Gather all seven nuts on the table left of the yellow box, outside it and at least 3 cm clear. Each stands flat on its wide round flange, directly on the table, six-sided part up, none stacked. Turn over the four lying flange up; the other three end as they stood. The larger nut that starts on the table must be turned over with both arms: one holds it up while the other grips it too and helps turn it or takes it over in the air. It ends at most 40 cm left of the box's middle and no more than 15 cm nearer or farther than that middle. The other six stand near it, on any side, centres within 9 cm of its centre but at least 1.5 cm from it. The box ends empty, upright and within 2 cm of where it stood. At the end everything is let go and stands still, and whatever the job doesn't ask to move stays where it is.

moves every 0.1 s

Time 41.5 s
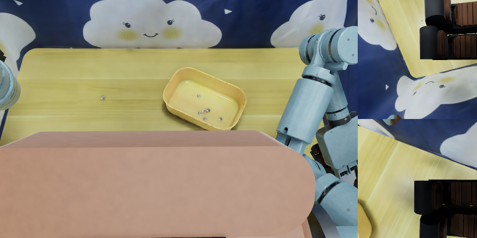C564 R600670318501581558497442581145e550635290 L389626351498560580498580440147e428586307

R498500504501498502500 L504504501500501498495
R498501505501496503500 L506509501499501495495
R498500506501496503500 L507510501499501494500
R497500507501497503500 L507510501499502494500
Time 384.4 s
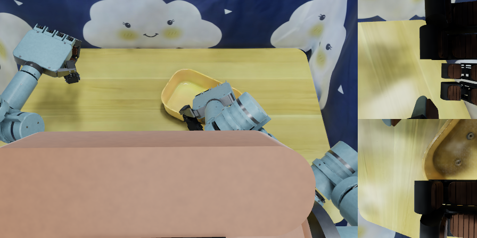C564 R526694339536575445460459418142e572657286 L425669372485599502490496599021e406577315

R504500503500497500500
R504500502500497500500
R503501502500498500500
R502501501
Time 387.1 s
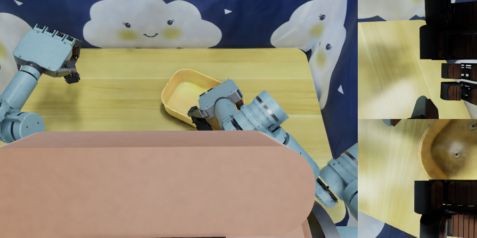C564 R531694341542575450470459414143e580658287 L425669372485599502490496599021e406577315

R502500498
hold
hold
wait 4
R502500498
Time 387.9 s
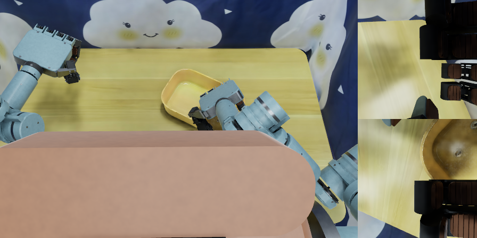C564 R531694340543575450470459414144e580659287 L425669372485599502490496599021e406577315

R503499497
R502500498
hold
R500498500
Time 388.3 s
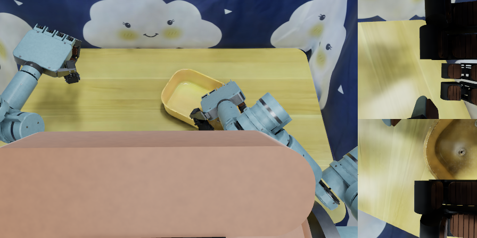C564 R532694339543575450470459414144e581659286 L425669372485599502490496599021e406577315

R500495500
R500493501
R500492501
R493477503504501500477
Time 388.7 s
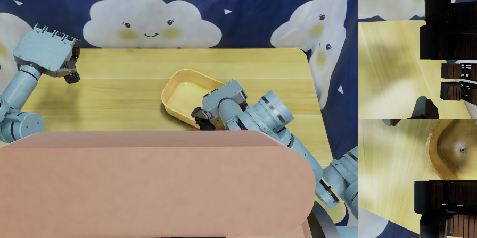C564 R532691339543575450469460414135e580658287 L425669372485599502490496599021e406577315

R488463506507503500477
R486475506507504500477
R485492505505503500479
R486498504504503500500
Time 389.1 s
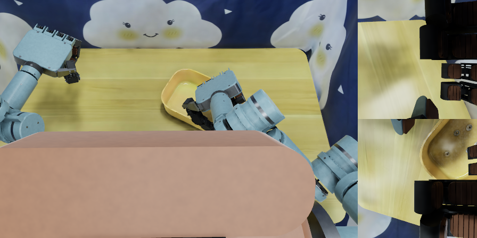C564 R527683341541579454465467412096e574655290 L425669372485599502490496599021e406577315

R487497505505503500500
R487497504505503499500
R488498504504503499500
R489499506505503499475
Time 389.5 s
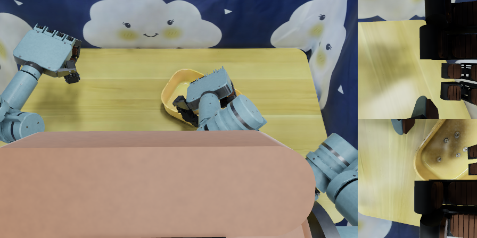C564 R521682344538582458460474412087e567653289 L425669372485599502490496599021e406577315

R489500508506504500475e486498493
R490500508505505500500e485498493
R490500508505505500500
R492500506504503499500
